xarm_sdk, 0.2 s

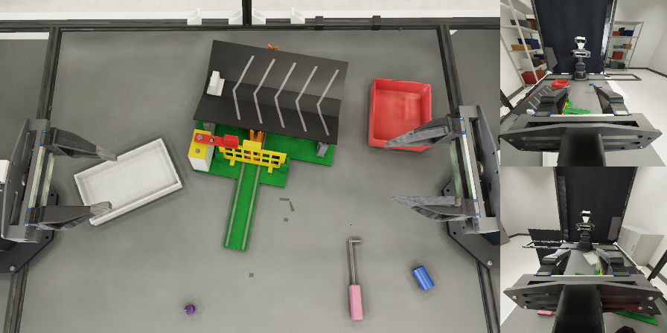R -5 -181 310, -2 100 7, 100 2 4, 62. L -7 185 289, -2 -100 3, -100 3 2, 62. Camera -146 -1 780, 30 0 -95, -1 -100 0
right.set_servo_cartesian([-4.6, -181.3, 310.2, 33.6, -85.4, -122.6])
right.set_gripper_position(850)
left.set_servo_cartesian([-6.9, 184.6, 288.5, 31.4, -87.8, 57.1])
left.set_gripper_position(850)

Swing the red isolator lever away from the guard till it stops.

right.set_servo_cartesian([-5.3, -178.5, 309.3, 34.8, -86.4, -123.8])
right.set_gripper_position(471)
left.set_servo_cartesian([-6.2, 181.8, 288.0, 55.8, -89.0, 32.8])
left.set_gripper_position(489)
